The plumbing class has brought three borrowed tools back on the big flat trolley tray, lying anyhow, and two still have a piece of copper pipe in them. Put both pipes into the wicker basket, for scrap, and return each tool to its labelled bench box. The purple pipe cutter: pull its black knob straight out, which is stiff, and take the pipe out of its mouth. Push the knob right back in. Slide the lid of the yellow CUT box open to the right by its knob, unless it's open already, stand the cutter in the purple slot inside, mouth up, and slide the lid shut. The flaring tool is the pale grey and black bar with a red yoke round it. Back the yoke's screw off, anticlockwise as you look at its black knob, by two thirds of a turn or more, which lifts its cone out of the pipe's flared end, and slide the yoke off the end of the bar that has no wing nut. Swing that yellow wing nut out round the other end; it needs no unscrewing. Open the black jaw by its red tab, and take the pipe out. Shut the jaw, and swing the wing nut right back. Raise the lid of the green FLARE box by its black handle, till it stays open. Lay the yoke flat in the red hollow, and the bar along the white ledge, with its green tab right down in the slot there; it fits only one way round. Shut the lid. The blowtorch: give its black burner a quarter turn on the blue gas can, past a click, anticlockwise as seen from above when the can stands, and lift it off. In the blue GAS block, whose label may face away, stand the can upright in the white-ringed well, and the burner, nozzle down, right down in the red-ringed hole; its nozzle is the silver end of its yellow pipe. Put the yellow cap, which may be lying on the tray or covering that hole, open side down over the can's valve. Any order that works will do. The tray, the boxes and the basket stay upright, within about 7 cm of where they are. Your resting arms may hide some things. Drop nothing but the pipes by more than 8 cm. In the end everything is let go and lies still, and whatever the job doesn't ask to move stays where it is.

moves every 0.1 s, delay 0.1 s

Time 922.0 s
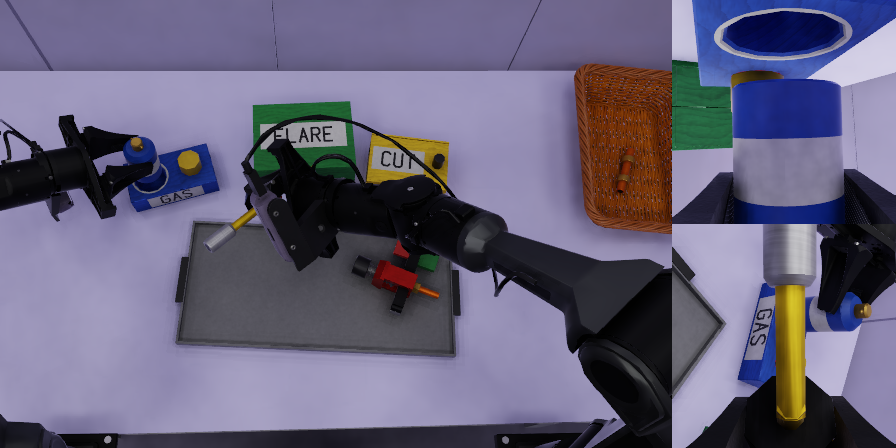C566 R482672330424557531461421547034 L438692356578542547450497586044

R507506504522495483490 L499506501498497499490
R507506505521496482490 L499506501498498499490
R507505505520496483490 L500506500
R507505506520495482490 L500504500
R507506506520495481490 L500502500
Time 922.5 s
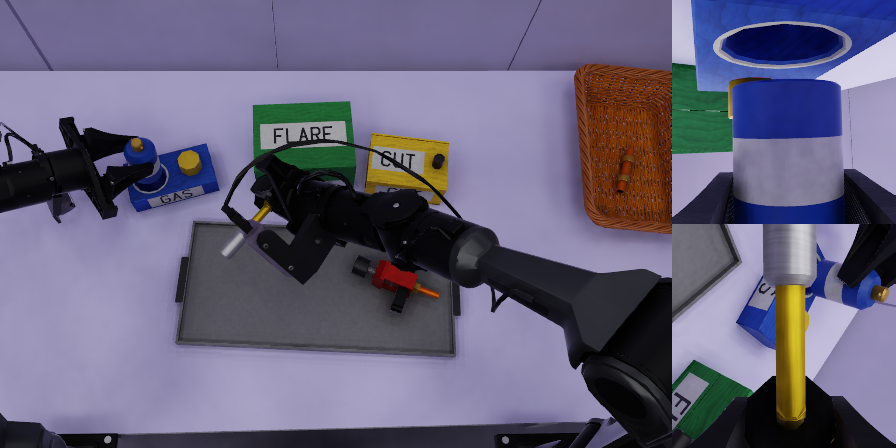C566 R485674333435562544442422522034 L438693357578542547448498586044

R507506506520495480490
R507506506520495479490
R507507506519494479490
R506509506518494478490
R506510506516495478490
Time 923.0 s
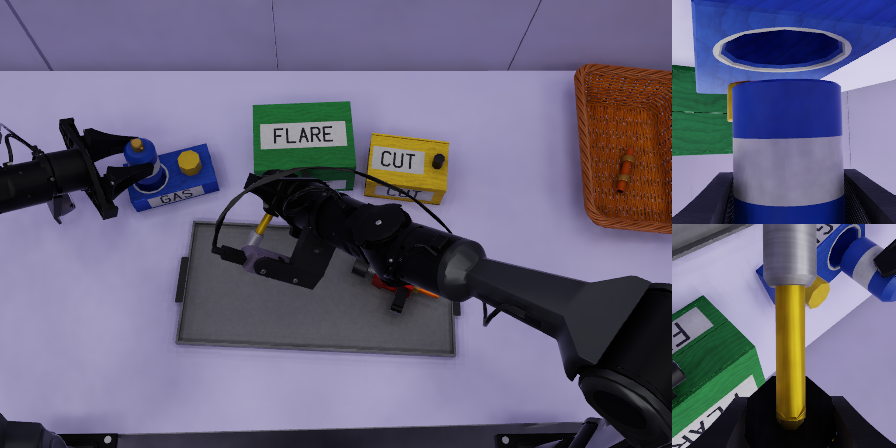C566 R487675335446563556423436498034 L438693357577542548448499585044

R505510506516496478490
R504508507516496478490
R504506508516496478490
R503506508516495477490
R503505508516495477490
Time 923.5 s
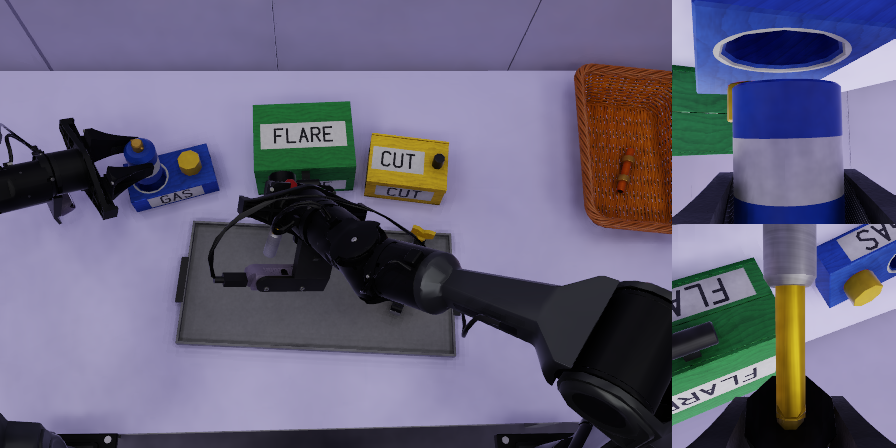C566 R490679337461564566409462483034 L438693357577542548448499585044

R503505508516495477490
R503505507515495476490
R503504508515495475490
R502503508515495475490
R503503507515495475490
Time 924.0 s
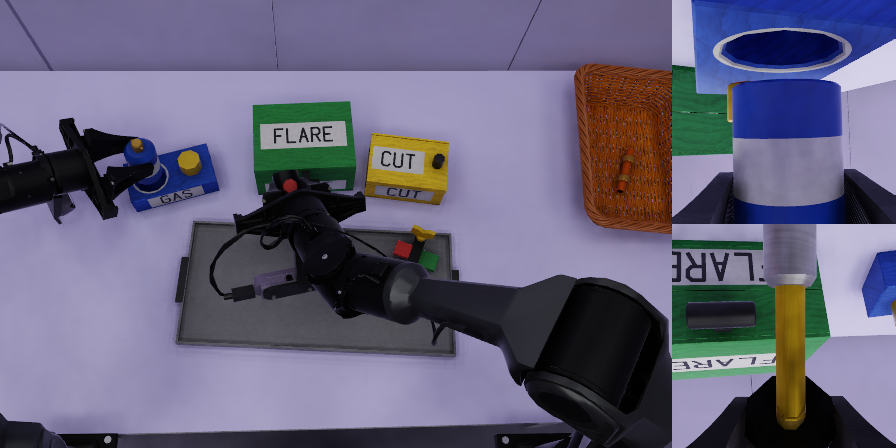C566 R491682339475562575404494473034 L438693357577542548448499585044

R503503506514496475490
R502502506515496474490
R501499506511496481490
R500497504508497489490
R499496503505498494490
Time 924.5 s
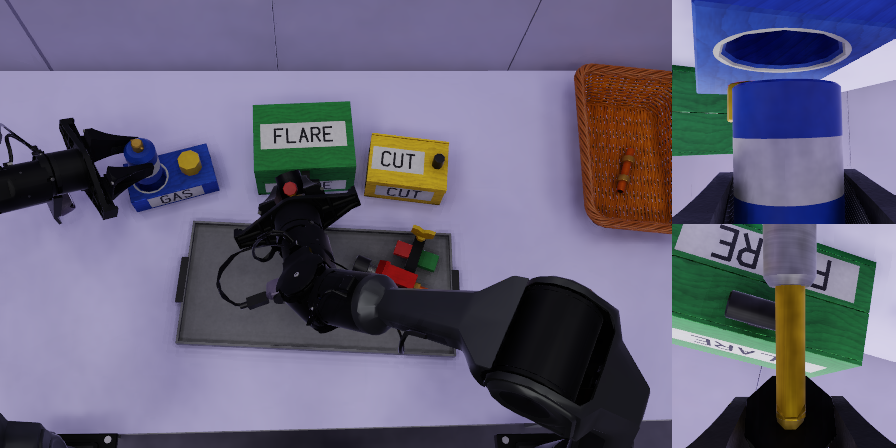C566 R493685341488557581407523470034 L438693357577542548448499585044

R498495503505498496490
R498496502505498496490
R498496502504498496490
R498497502503499497490
R498498501
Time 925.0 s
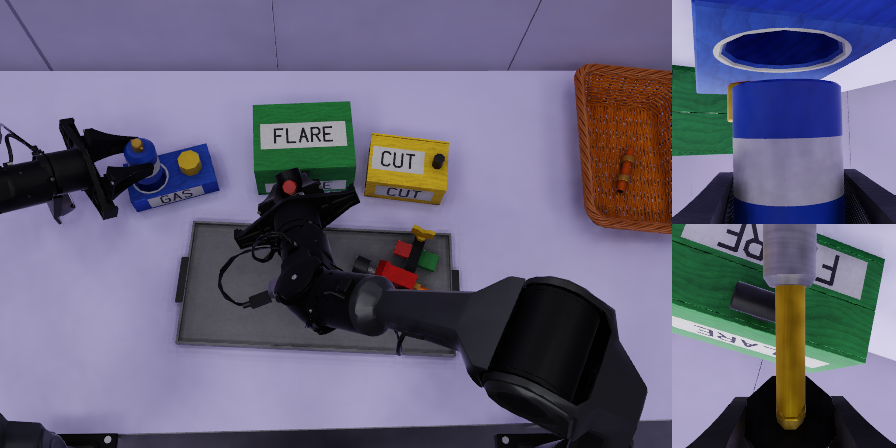C566 R493684341489555583408527470034 L438693357577542548448499585044

hold
hold
hold
hold
L500505500
L501510500
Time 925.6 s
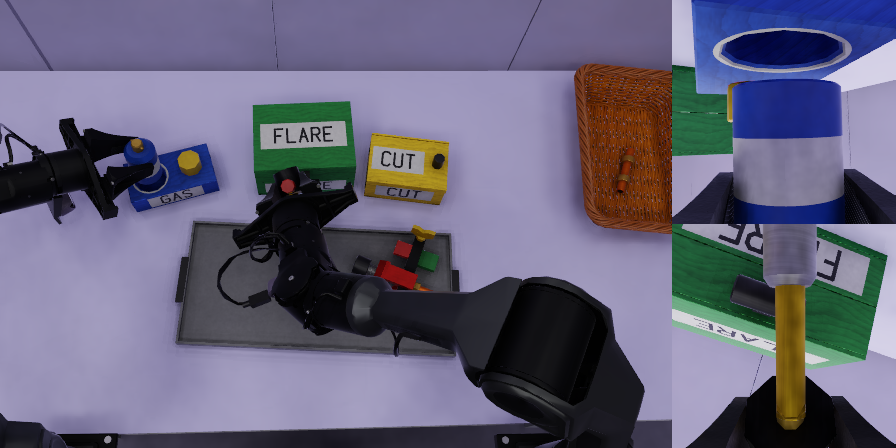C566 R492684342489554584409528470034 L438693357577542548448499585044

L501514500
L500515500
L500515500
L500513500
L500511500
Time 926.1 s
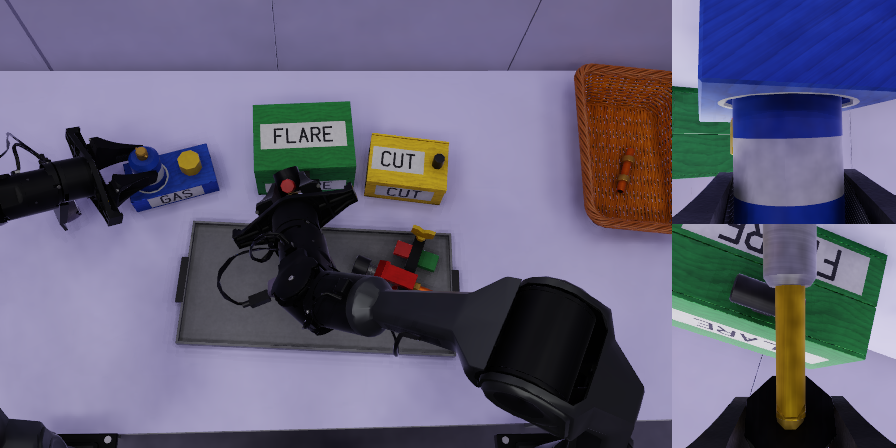C566 R492684342489554584409528470034 L438699356578542547448500585044

L500506500
L500506501
L500507501
L500509501
L500508501
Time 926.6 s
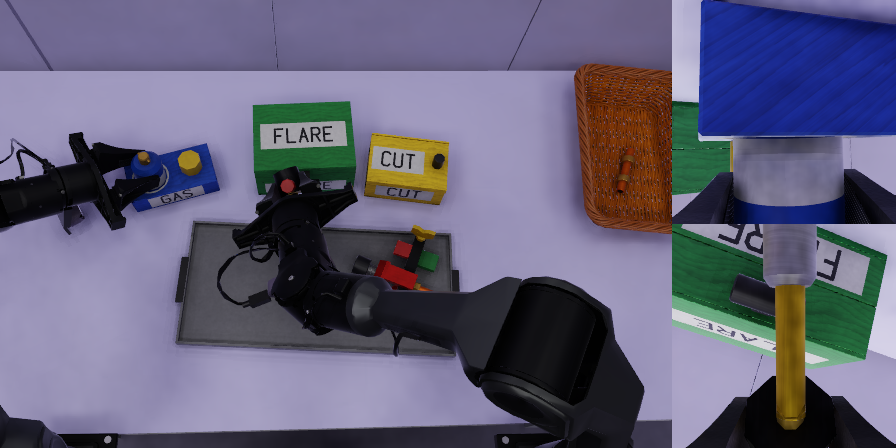C566 R492684342489554584409528470034 L438702356578542548448500585044

L500505501
L501502501
hold
hold
L501501501501500501517
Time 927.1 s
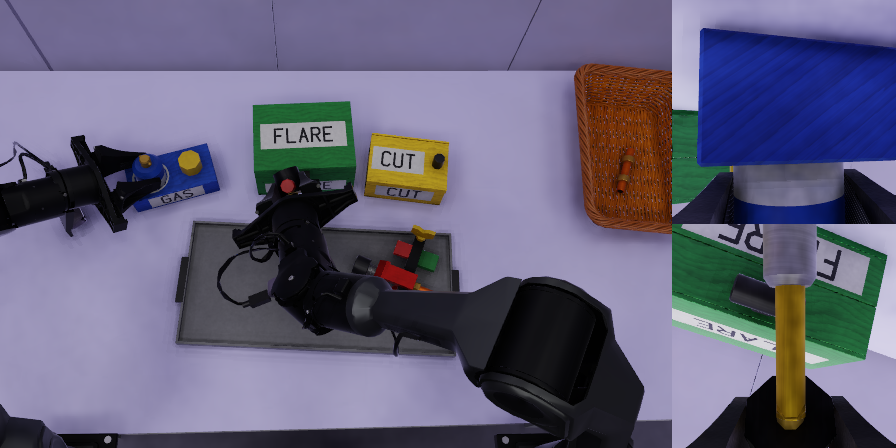C566 R492684342489554584409528470034 L438704356577542548448500585044

L501501501501500501517
L501500500500500501514
L501501499
hold
hold
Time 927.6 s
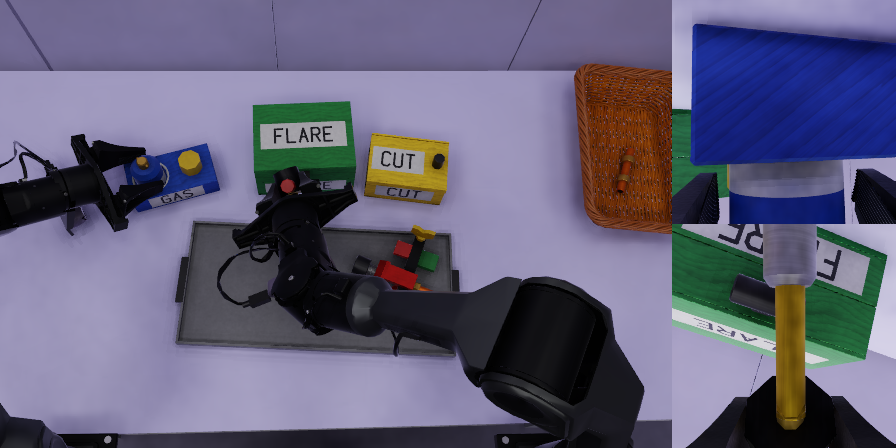C566 R492684342489554584409528470034 L438704357577541548447499585059

hold
L492491495
L485480490
L482471488499501503500
L480467488499502505500
L489468490496505510500
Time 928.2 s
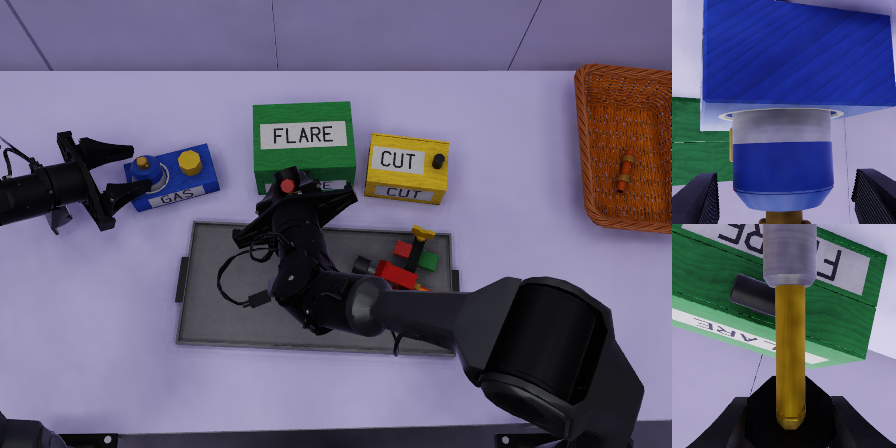C566 R492684342489554584409528470034 L434698354576544548448498585059

L496470494494506514500
L503476500493507518500
L507482503493507520500
L511490506492506521500
L514495507492506521500
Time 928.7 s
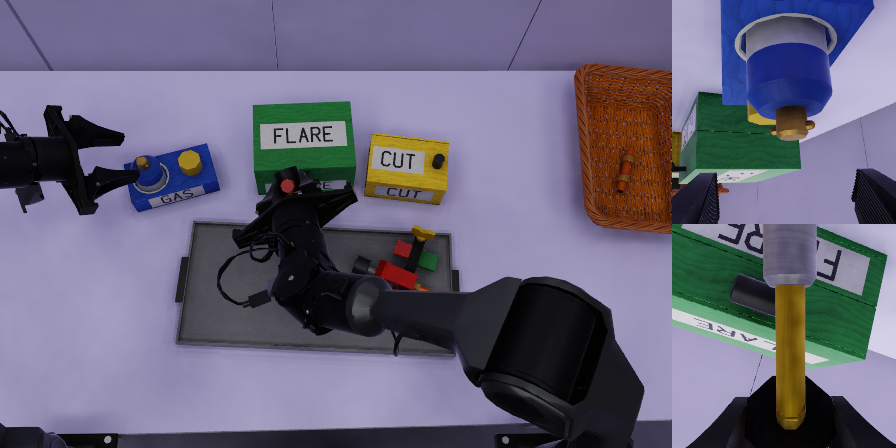C566 R492684342489554584409528470034 L435687353569562536457496590059

L516501510493505521500
L517504511494505521500
L515508512494505520500
L512511512495504517500
L509513510495503515500
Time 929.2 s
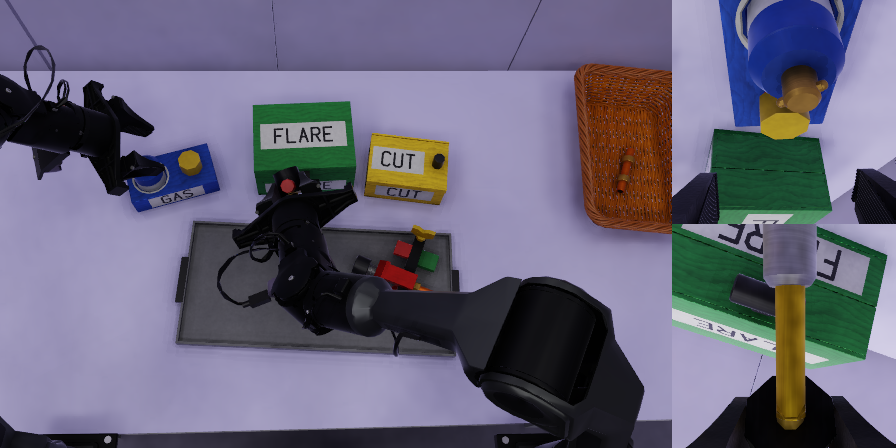C566 R492684342489554584409528470034 L443688356552582522467495594059

L504510506497502509500
L502509505497502508500
L501508505498502507500
L503509505498502507500
L503509504498502507500
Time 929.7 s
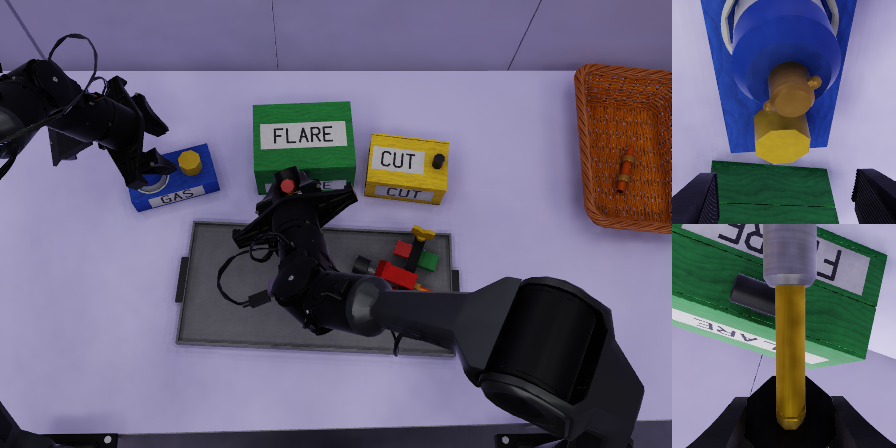C566 R492684342489554584409528470034 L446691358542589517471495596059

L503508504497502507500
L503508504497502507500
L502507503498501505500
L500505502499501503500
L498503502
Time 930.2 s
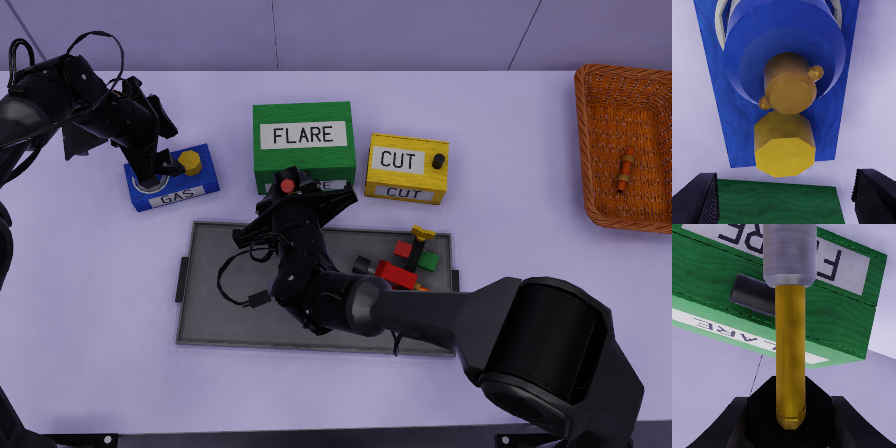C566 R492684342489554584409528470034 L448694359535593513474496596059

L497501503
L498501503
L498501503
L498501502
hold
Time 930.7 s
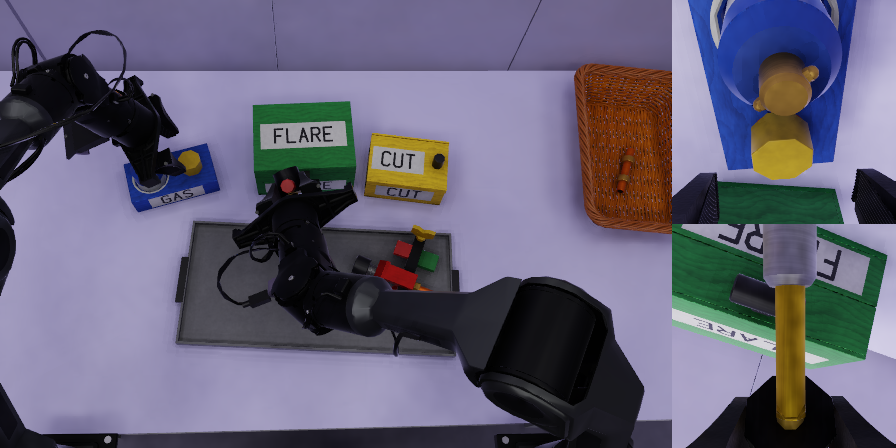C566 R492684342489554584409528470034 L448695359535593513474496597059

hold
hold
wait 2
L502508500499500500492
L505514501498500500492
L506517501
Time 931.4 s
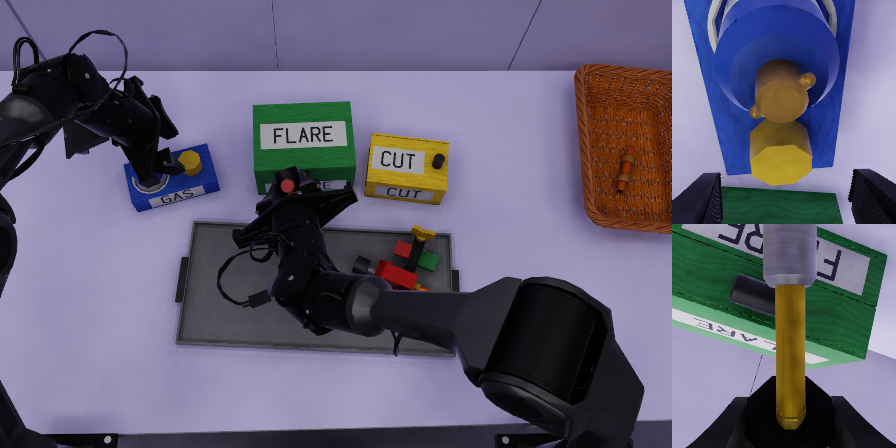C566 R492684342489554584409528470034 L448696359534593512475497597054

L506512501
L506509503500500500500
L506508504
L506509504500499500500
L506508504
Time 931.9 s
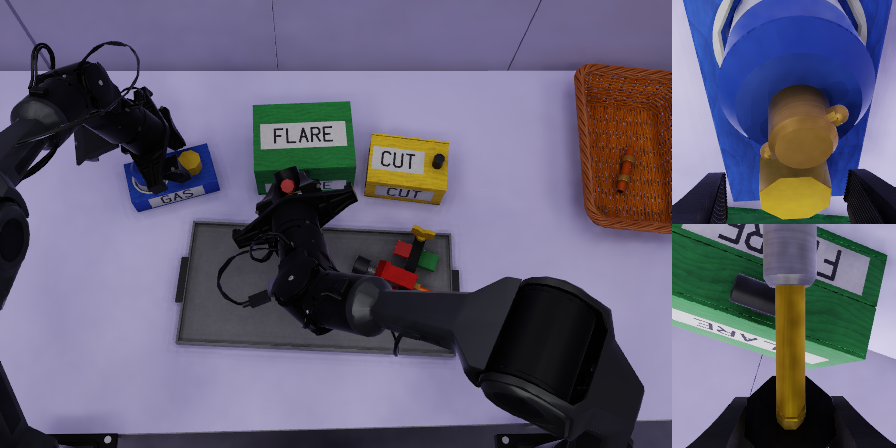C566 R492684342489554584409528470034 L449701359534594508475501597052

L505507504500500500500
L505507504
L504506504
L504504503
L503501503
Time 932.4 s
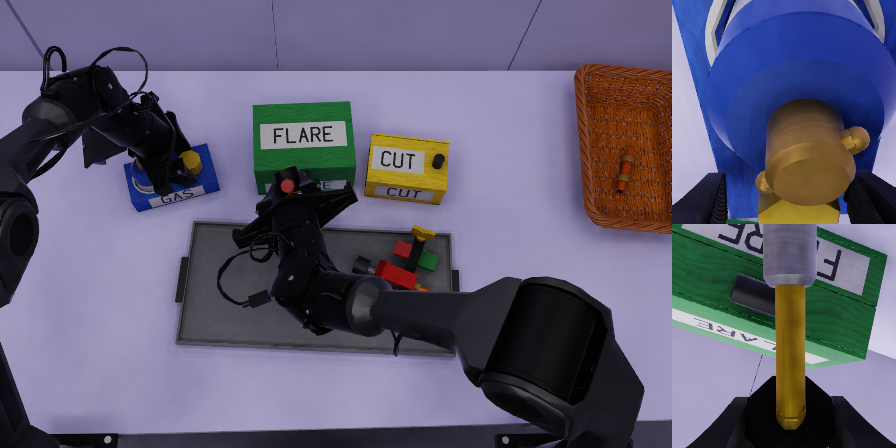C566 R492684342489554584409528470034 L451705359534594506475503597052

L502499503
L502499503
L502499503
L502499502
hold
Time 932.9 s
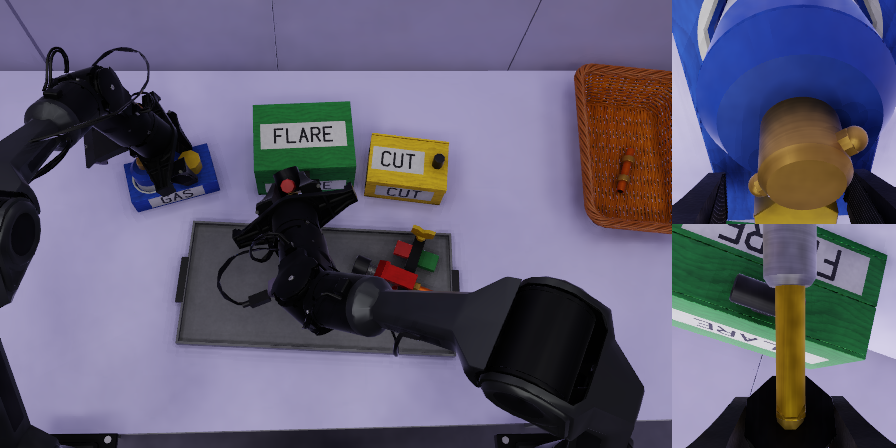C566 R492684342489554584409528470034 L451705359534594507475502597052

hold
hold
hold
L500500500499500499460
L500500500499500499460
